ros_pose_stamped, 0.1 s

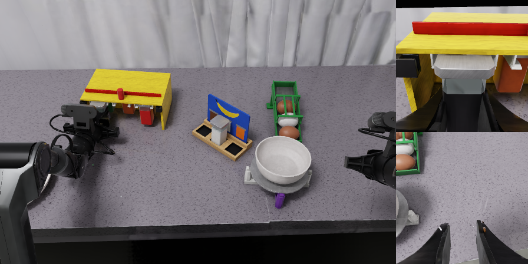R 232 -351 186, 73 -14 -66, -18 -98 0, 23. L 531 268 43, 98 -11 -15, -12 -99 -1, 32. Camera -251 0 726, 72 0 -69, 0 -100 0
right_pose: {position: {x: 0.2315, y: -0.3505, z: 0.1855}, orientation: {x: 0.909, y: -0.083, z: 0.408, w: 0.039}}
right_gripper: {position: 0.0234}
left_pose: {position: {x: 0.5312, y: 0.2682, z: 0.0433}, orientation: {x: 0.758, y: -0.047, z: 0.649, w: 0.035}}
left_gripper: {position: 0.0320}

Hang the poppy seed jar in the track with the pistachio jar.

right_pose: {position: {x: 0.2316, y: -0.3505, z: 0.1855}, orientation: {x: 0.909, y: -0.083, z: 0.408, w: 0.039}}
right_gripper: {position: 0.0239}
left_pose: {position: {x: 0.5388, y: 0.2672, z: 0.0435}, orientation: {x: 0.758, y: -0.046, z: 0.650, w: 0.036}}
left_gripper: {position: 0.0000}
